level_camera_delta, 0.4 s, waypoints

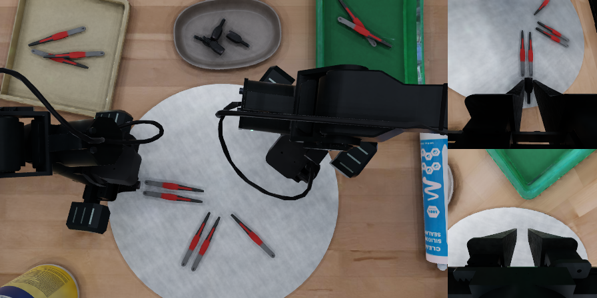R 118 639 49, 1 100 0, 79 -1 -61, 16. L -164 669 -44, 44 84 -33, -15 -29 -94, 15. Camera 704, -1 100 2, 100 1 0

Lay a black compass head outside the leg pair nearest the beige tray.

R540495602499596500499 L500500500500500500485
